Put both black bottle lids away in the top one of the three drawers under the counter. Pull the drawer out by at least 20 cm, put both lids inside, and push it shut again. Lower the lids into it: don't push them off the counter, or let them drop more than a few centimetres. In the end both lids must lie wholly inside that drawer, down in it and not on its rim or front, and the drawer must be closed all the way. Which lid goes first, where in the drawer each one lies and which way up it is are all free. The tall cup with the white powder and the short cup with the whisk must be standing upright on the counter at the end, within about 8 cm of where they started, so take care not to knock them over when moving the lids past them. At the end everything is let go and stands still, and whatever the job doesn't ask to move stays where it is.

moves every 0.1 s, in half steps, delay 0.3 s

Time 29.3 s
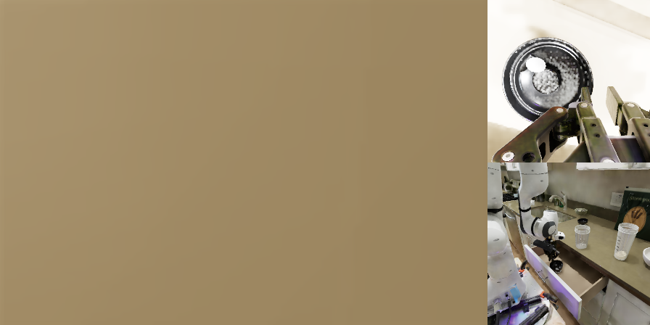C526 R478704554493600497421496561023e451540512

R496354505498484497500
R497338517500482497506
R495328528502482496505
R506334550504480499506
R518346566506480501500
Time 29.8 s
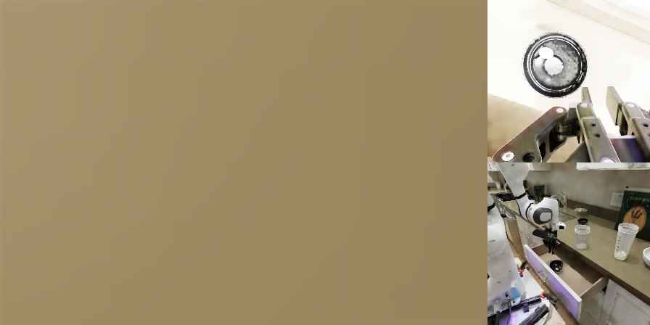C526 R479684554494600495419498558024e426535503

R530388579505480504500
R539428585503482505500
R545460586501482509500
R533484567498486511500
R542498569499488513500
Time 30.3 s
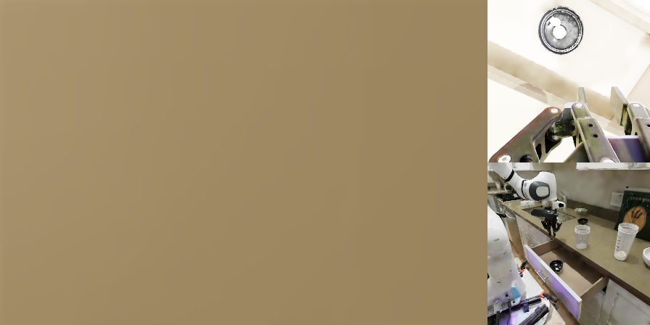C526 R484658563501600497413502550031e407536494

R551506574498488511500
R559508586498488511500
R549510575500490510500
R549514583500492510500
R553516588500492510500
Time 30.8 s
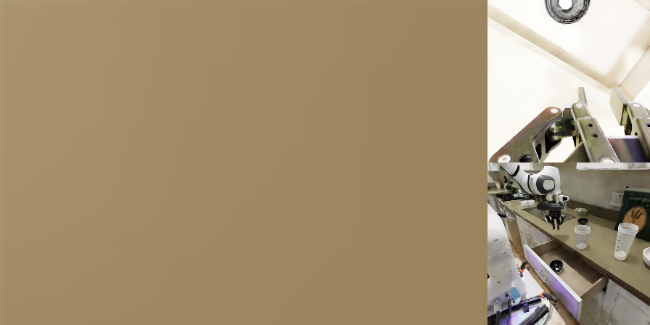C526 R492654574502600497410502543031e417535499

R560514597500492507500
R548514584501494509500
R549516585501494509500
R553516588501494509500
R559514596500492507500
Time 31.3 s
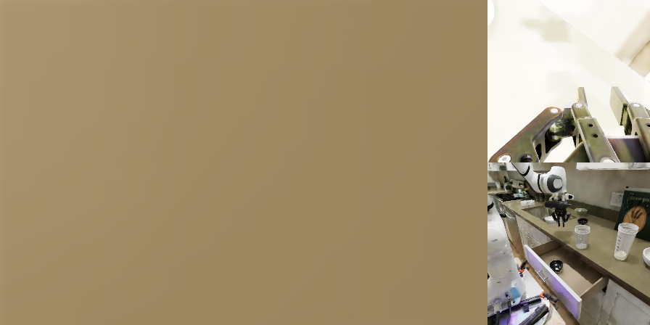C526 R501655585501600497408502539031e432535505

R545514581501494509500
R547514582501494509500
R548514584500494510500
R555514591499492508500
R541514579499494508500
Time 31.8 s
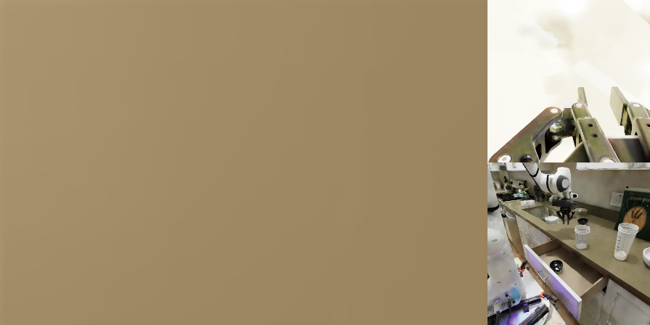C526 R511655597502600499406502535031e445538511

R544516582500494510500
R546518585500494510500
R554516592499492508500
R543516577499494508500
R547520579499494508500
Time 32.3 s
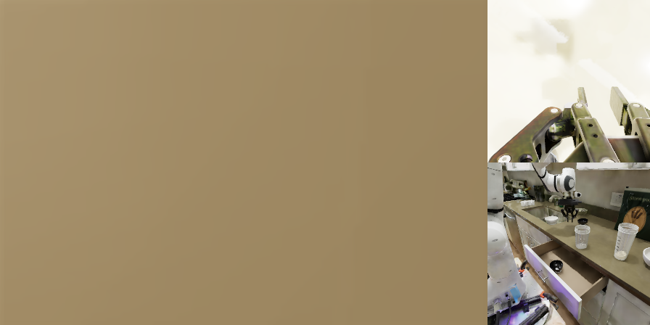C526 R520655609503600500405503530031e457543517

R553520580499494508500
R555520584499494508500
R548520574499496508500
R542522566499496508500
R538522556499494508500
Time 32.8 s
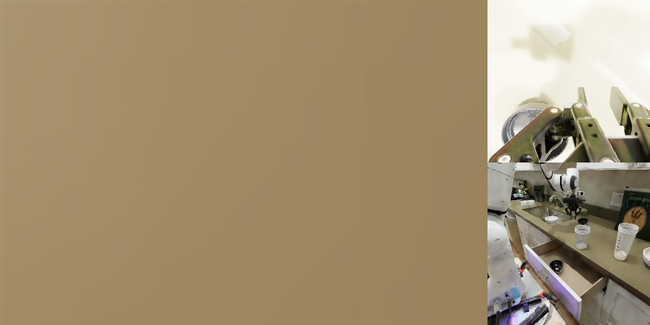C526 R529655621503600500403503526031e467551524

R533520550499494508500
R529518543499494506500
R524518537499494506500
R519518530497494507500
R517518527497494507500
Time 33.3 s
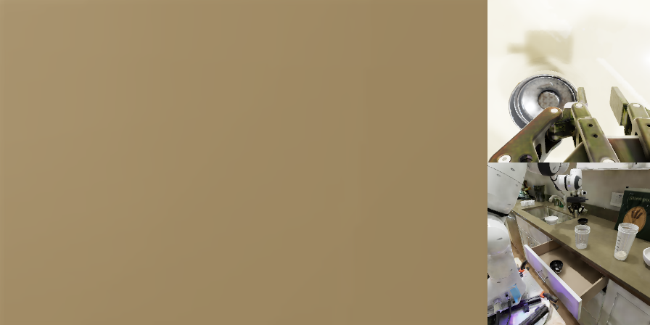C526 R535656630503600501403503525031e473558530

R517518524497494507500
R516520523497494507500
R515520521499494508500
R510520515499494508500
R507520510497496507500
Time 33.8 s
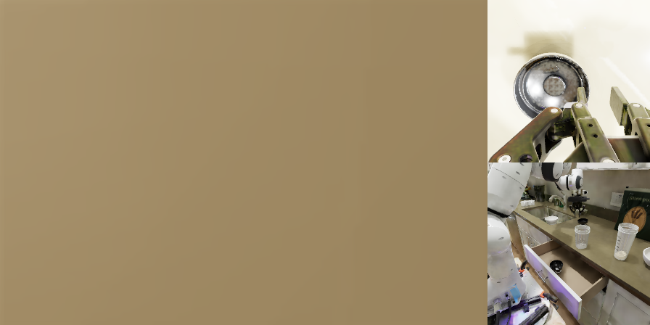C526 R538656634503600501403503523031e475562533

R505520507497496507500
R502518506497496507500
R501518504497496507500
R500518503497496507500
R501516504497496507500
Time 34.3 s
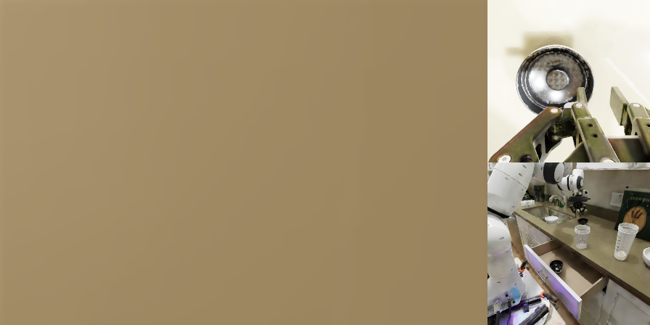C526 R540656636503600501403503523031e477565534

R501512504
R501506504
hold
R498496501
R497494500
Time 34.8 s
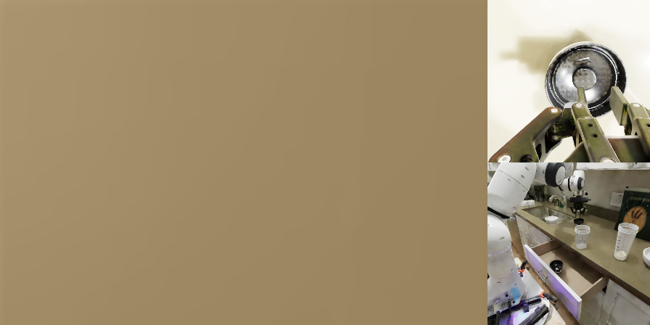C526 R540659636500600500402501521031e478567536

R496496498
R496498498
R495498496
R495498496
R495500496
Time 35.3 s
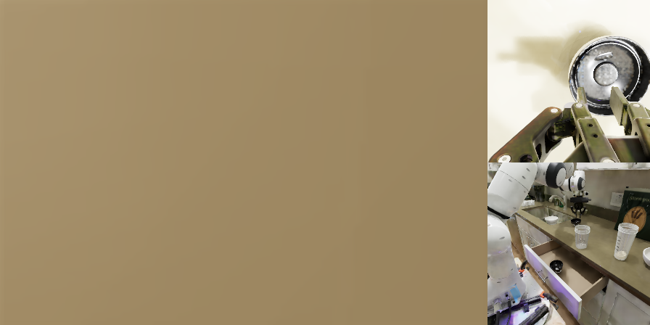C526 R540659636500600500402500521031e478568536

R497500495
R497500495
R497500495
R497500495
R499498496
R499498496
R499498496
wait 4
